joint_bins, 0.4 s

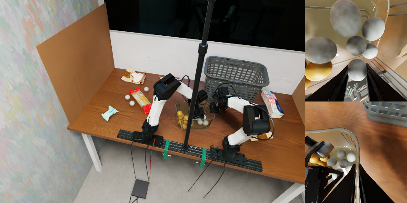R joints 20 70 41 -29 -5 6, 279 -135 122, 46 26 -85, 29 -95 -13, 7. L joints -48 106 63 -31 21 -64, 220 -68 56, -6 -42 -90, 26 -88 40, 34. Camera -691 41 1022, 71 18 -68, 25 -97 0

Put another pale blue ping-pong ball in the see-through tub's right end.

128 127 128 127 126 126 0 128 127 127 128 126 128 75
